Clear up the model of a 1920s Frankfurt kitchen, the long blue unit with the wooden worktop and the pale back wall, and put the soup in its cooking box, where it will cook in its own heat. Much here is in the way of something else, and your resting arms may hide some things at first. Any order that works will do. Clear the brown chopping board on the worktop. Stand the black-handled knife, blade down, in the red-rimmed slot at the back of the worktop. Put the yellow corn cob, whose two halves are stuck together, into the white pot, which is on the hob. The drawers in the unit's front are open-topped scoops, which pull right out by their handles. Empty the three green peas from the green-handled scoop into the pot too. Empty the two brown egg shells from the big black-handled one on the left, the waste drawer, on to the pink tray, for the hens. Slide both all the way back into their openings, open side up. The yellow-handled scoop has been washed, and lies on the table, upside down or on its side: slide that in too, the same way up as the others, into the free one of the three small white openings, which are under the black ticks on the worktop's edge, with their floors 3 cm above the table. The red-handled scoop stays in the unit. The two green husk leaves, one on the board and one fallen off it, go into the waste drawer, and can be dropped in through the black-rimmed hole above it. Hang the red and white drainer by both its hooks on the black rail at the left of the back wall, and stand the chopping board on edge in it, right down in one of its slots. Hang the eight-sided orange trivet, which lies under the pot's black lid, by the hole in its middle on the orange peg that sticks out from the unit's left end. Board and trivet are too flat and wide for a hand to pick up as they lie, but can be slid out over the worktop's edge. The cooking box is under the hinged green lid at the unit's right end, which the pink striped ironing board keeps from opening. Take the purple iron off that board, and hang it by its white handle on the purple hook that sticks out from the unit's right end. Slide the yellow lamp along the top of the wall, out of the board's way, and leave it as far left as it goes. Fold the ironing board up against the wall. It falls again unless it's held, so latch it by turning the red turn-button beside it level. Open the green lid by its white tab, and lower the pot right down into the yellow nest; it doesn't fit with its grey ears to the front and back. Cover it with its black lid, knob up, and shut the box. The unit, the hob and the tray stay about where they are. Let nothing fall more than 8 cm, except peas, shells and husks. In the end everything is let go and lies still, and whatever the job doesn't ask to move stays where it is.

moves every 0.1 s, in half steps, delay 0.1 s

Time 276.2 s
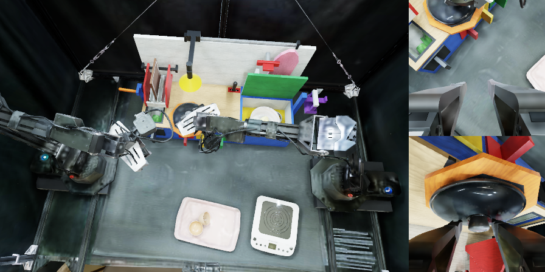C568 R488713359463578550582503557031 L454694314534590526442498581025

R501492494502496497476
R501492491502496497476
R502492489501496498476
R502492489
R501492491
R502492489
R503494490
R502492489
R502492489
R502492489
R502494489502496497490
R502492489
R501492491
R501492491
R501494491
R502492489
R512474488
R521456485
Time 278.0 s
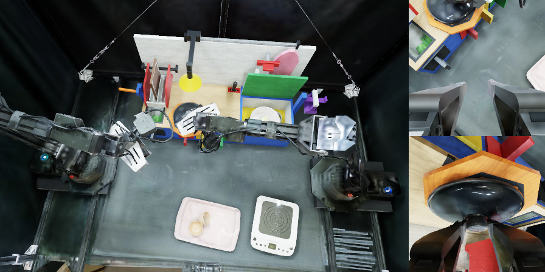C568 R488712360463578550582503557025 L454694314534590526442498581025

R559448484501498498490
R587442488
R616452494503500502490
R631462496502504504490
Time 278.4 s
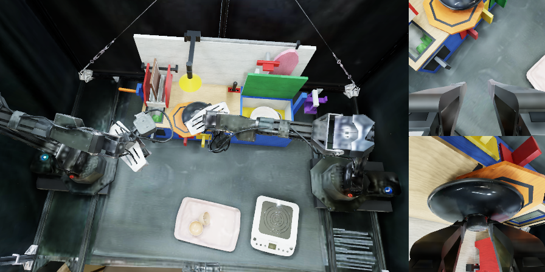C568 R498708359465579550583502556025 L454694314534590526442498581025

R650478500502514501490
R659486501503524499490
R671496503502530497490
R673500505502532497490
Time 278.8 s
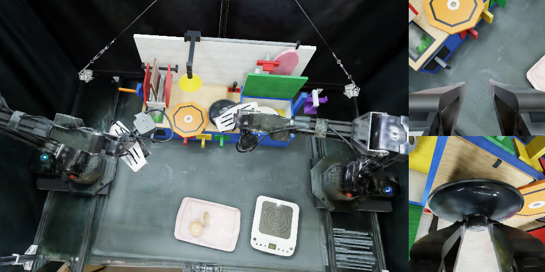C568 R524705360470579554589504545025 L454694314534590526442498581025

R670504505502532497490
R664510504503532495490
R627526507501520494490
R593544509501510494490
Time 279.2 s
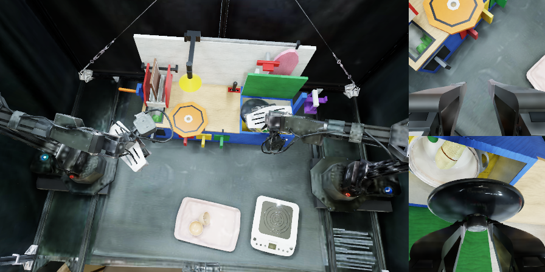C568 R553706361483578559597503524025 L454694314534590526442498581025

R559546508
R539540505
R519524500500496496490
R510514495500496496490
